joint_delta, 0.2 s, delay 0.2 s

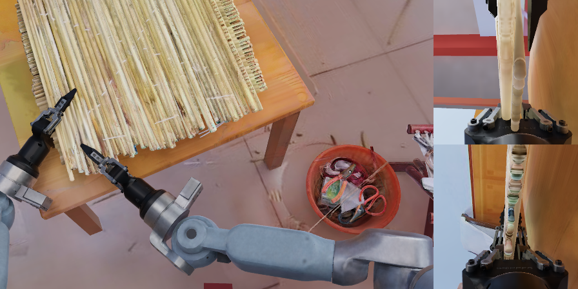R joints -39 79 -32 77 112 28 -11, 564 151 522, 88 47 1, 5 -7 -100, 23. L joints 14 -62 29 -33 61 -42 -49, 692 136 526, 61 -79 7, 4 -5 -100, 24. Camera 124 53 1385, 37 -16 -92, -39 -92 0

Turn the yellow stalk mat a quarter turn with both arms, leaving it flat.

R500500500501502498501486 L499499499500499499499495
